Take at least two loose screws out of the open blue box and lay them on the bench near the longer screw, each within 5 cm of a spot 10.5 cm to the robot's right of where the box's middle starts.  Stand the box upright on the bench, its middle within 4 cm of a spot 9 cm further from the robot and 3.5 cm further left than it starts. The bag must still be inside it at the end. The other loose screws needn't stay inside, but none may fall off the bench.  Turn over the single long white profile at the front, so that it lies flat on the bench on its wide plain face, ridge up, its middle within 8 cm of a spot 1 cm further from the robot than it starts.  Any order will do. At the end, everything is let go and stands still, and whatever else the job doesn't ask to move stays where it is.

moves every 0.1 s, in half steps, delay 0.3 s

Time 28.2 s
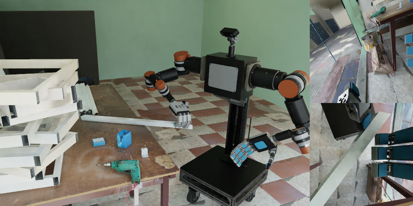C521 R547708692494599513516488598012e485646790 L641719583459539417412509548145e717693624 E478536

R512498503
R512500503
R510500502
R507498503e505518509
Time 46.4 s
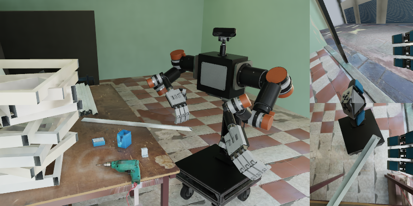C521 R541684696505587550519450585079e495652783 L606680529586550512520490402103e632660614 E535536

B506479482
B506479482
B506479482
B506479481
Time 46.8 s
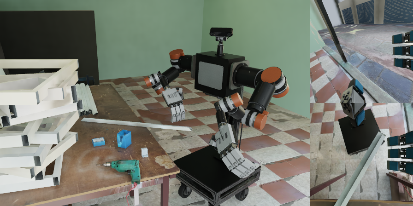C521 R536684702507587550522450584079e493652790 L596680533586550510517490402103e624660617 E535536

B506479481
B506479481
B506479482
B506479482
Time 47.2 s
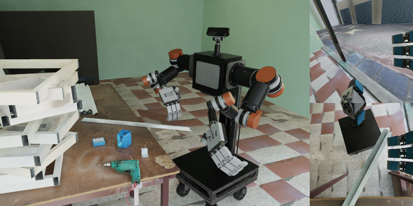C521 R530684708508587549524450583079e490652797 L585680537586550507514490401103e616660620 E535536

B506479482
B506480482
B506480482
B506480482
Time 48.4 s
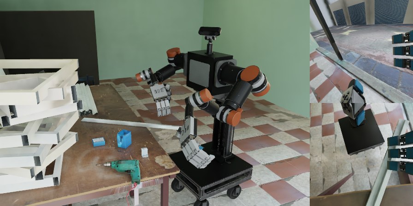C521 R515684726513587548532450581079e483652819 L554680551587550499505490401103e592660631 E535536

B506480482
B506480481
B506480481
B507479481
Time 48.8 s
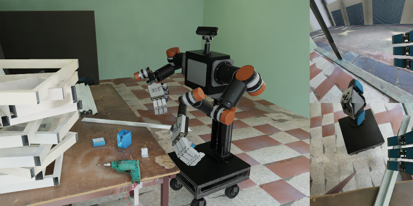C521 R510684733514587548534450580079e481652826 L544680556587550496502490401103e584660636 E535536

B507479481
B507479482
B506479482
B506479482
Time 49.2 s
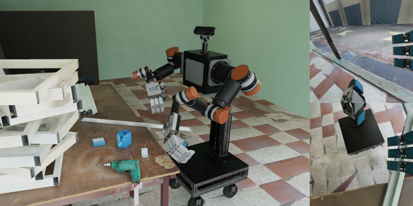C521 R506684739516587548537450579079e479652834 L534680562586550494498490401103e577660640 E535536

B506480482
B506480482
B506480482
B506479482
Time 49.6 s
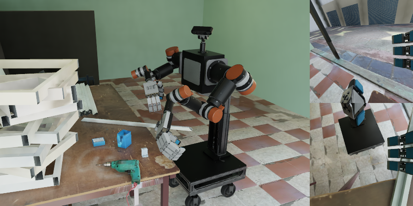C521 R501684746517587547539450577079e478652841 L524680568586550491495490401103e569660645 E535536

B507479482
B507479481
B507479481
B507480481
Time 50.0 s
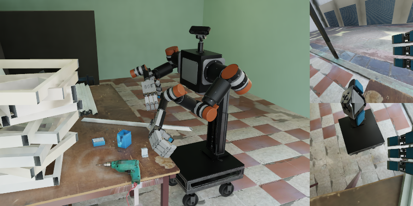C521 R497684753518587547541450576079e477652849 L514680575586550488492490401103e562660650 E535536

B506480482
B506480482
B506480482
B506479482
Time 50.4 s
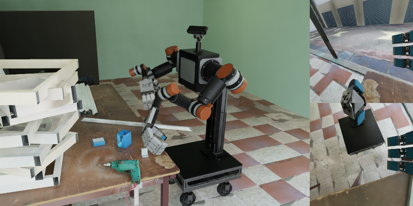C521 R493684760520587546544450575079e476652857 L505680581585550486489490401103e555660655 E535536

B507479482
B507479481
B507479482
B507480482
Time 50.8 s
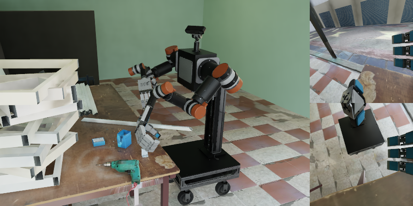C521 R490684767521587545546450574079e475652864 L496680588585550483486490401103e548660660 E535536

B506480481
B506480481
B506480481
B507480482
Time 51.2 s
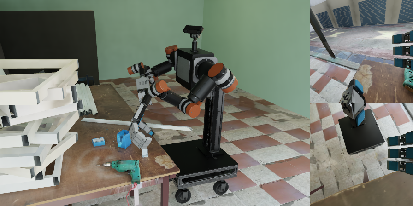C521 R486684775523587545548450572079e475652872 L487680595584550481483490402103e541660666 E535536

B507480482
B507479482
B507479482
B507479481
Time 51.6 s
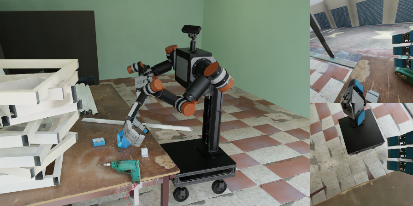C521 R482684783524587544551450570079e474652881 L477680604584550478480490403103e534660672 E535536

B507480481
B506480481
B506480482
B506480482
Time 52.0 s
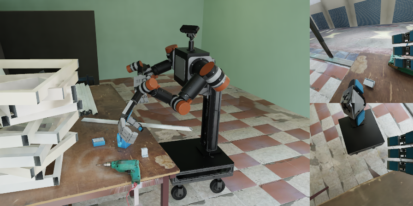C521 R479684791526587543553450569079e474652888 L468680612583550475477490403103e527660678 E535536

B507480482
B507479482
B507480482
B507479481
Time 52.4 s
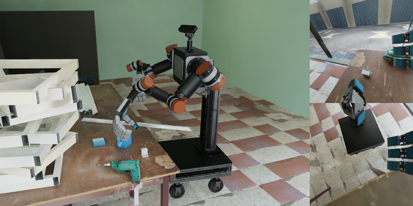C521 R477684797527587542555450567079e475652895 L461680618582550473474490404104e522660684 E535536

B507480482
B507480482
B507480481
B507480481
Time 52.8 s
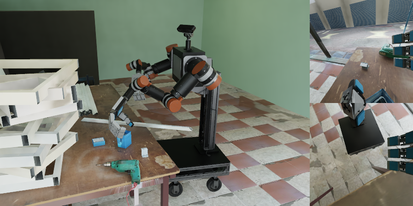C521 R474684805528587542557450566079e475652903 L453680627581550470471490405104e516660690 E535536

B507480481
B507480482
B507480482
B506480482
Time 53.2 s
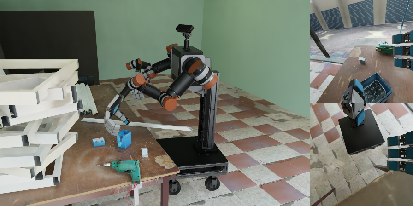C521 R472684813529587541559450564079e476652910 L445680635580550468468490406104e510660696 E535536

B505484486
B504489490
B503494494
hold
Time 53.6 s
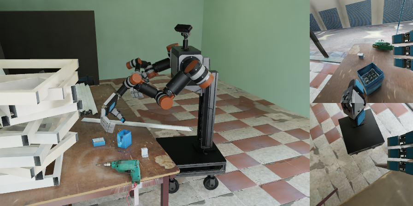C521 R470684820530587540561450562079e476652917 L438680644579550465466490407104e505660702 E535536

hold
hold
hold
hold
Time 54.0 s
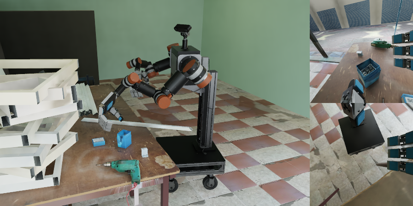C521 R470684823531587539561450561079e477652920 L435680647579550464465490407104e502660705 E535536

L504510495498500496500
L506520490495500490500
L508524488494500489500
L506520490495500490500e498502520
L506522490495500490500e500502524
L508528494497500492500
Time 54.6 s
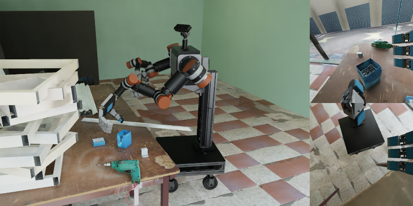C521 R470684823531587539561450561079e477652920 L436684645582545463464489407104e502660705 E535536

L509524492495500490500
L508522491497500492500
L508522491495500493500
L509524492495500493500e503504518
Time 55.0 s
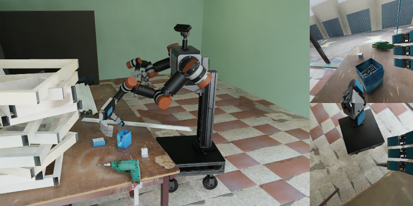C521 R470684823531587539561450561079e477652920 L438689643585537462463488408104e503661708 E535536

L510524495497500492500e500504521
L508520499
L507516495498500496500
L507518495
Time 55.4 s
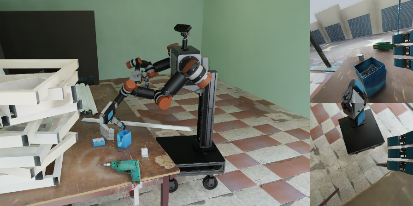C521 R470684823531587539561450561079e477652920 L440694641586531461463487408104e503661708 E535536

L507516495500500497500
L505514497498500496500e500502516
L505514497e500500518
L506514500
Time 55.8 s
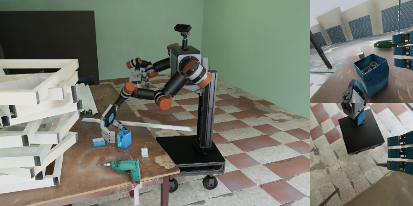C521 R470684823531587539561450561079e477652920 L441697640587529460462487408104e503662710 E535536

L504510498
L503508497500500497500
L503508497
L501506496
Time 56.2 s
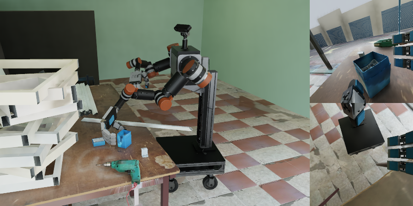C521 R470684823531587539561450561079e477652920 L442700640587528460462487408104e504662711 E535536

L501506496e499500513
L503506497e500500516
L503508500
L503506497
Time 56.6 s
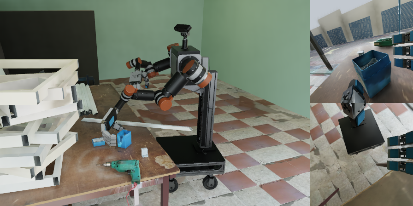C521 R470684823531587539561450561079e477652920 L442701638588527460462487408104e504663711 E535536

L501506499
L501504499
L501504499
L501504499
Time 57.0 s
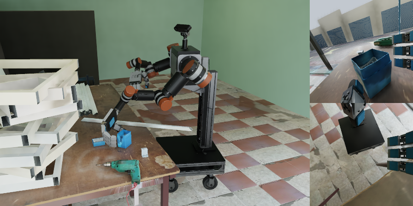C521 R470684823531587539561450561079e477652920 L443703638588527460462488408104e503663712 E535536

L503504497
L503504497e501498511
L501504499e499498513
L501506501
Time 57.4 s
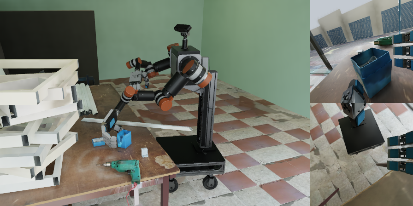C521 R470684823531587539561450561079e477652920 L443703638588527460462488408104e504663712 E535536

hold
L501504499499500499500
L501504499
hold
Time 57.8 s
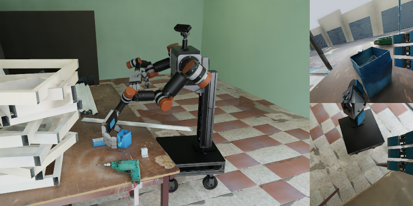C521 R470684823531587539561450561079e477652920 L443704638588527460462488408104e504663713 E535536

hold
hold
hold
L500500500500500500460
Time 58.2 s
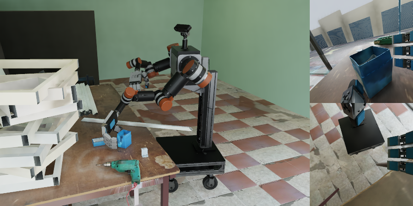C521 R470684823531587539561450561079e477652920 L443705637588526460462487408104e504663713 E535536

L500500500500500500460
L500498500500500500481
L500498500500500500473
L500500500500500500495
hold
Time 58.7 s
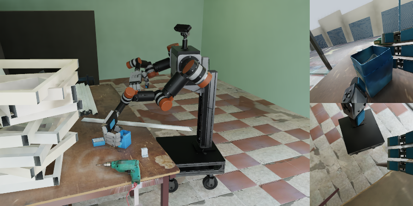C521 R470684823531587539561450561079e477652920 L443705637588526460462487408046e504663713 E535536

hold
hold
hold
hold
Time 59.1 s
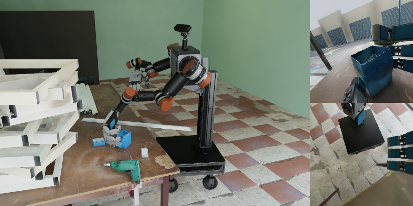C521 R470684823531587539561450561079e477652920 L443705637588526460462487408043e504663714 E535536

L496476526510502506500
L489452552521506513500
L485458556521504516500
L486466552516504512500
L486466549515504510500e502500507
L486466549516504512500e503502497
